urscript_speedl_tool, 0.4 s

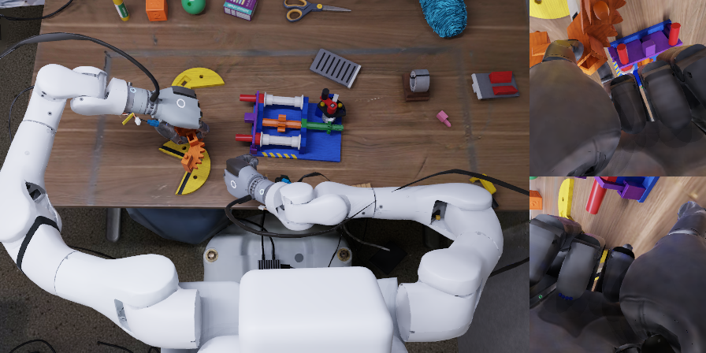R -34 1214 387, 27 71 65, 92 1 -39, 72, tips -66 -128 232, -65 -212 231, -25 -142 130, -7 -151 124, 12 -154 121. L -176 1115 439, 2 100 2, 92 -2 39, 19, tips -51 151 225, -52 180 226, -20 146 129, -1 148 123, 18 153 118. Camera 1279, 0 96 29, 100 0 0

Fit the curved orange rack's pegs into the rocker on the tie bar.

speedl(in_tool([0.000, 0.000, 0.000, 0.00, 0.00, 0.00]), a=5) # right
rq_move(57) # right
set_thumb([0.000, 0.000, 0.000]) # right
set_index([0.000, 0.000, 0.000]) # right
set_middle([0.000, 0.000, 0.000]) # right
set_ring([0.000, 0.000, 0.000]) # right
set_little([0.000, 0.000, 0.000]) # right
speedl(in_tool([0.000, -0.003, 0.026, 0.01, 0.00, 0.00]), a=5) # left
rq_move(255) # left
set_thumb([0.000, 0.000, 0.000]) # left
set_index([0.000, 0.000, 0.000]) # left
set_middle([0.000, 0.000, 0.000]) # left
set_ring([0.000, 0.000, 0.000]) # left
set_little([0.000, 0.000, 0.000]) # left
